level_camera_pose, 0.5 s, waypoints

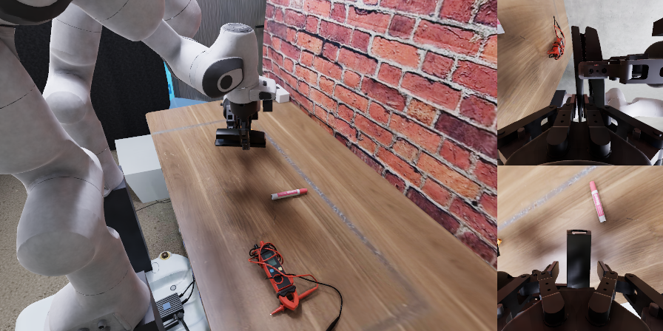R -5 481 766, 6 98 17, -4 17 -98, 60. L -54 493 800, -5 17 -98, -9 -98 -16, 11. Camera 688, 0 61 79, 100 0 0
R499620441506598517496517402060 L486623450495517402491402484011

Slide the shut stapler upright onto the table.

R499620441507598517495517402020 L487623450495517402491402483000
